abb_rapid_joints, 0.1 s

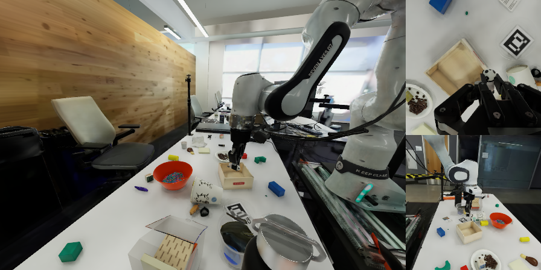R joints -9 2 20 -147 -4 151 34, 446 91 127, 1 -2 -100, 31 95 -1, 23. Camera 443 584 428, 27 -90 -34, -96 -29 2
MoveAbsJ [-8.6,2.3,20.0,-146.7,-4.0,150.7,33.7], vmax, fine, tool0;
g_MoveTo 22.6;

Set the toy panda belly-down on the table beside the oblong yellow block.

MoveAbsJ [-10.1,9.5,18.7,-138.1,-5.9,148.2,25.7], vmax, fine, tool0;
g_MoveTo 0.0;
